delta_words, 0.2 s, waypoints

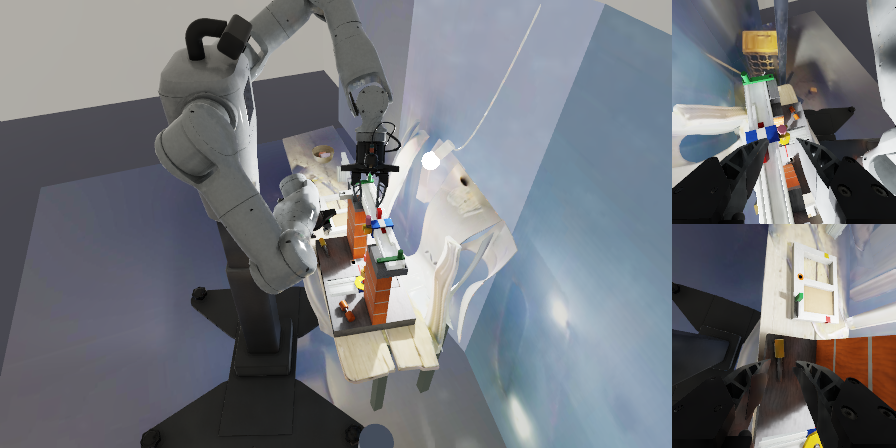R -52 949 957, 20 91 36, 92 -30 25, 34. L 86 718 840, -2 87 -49, -100 1 4, 34. Camera 1058, 0 69 73, 100 0 0

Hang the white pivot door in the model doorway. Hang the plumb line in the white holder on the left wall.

R left 2 down 6 away 11 tipnear 5 tipleft 1 close 1 L up 1 open 1
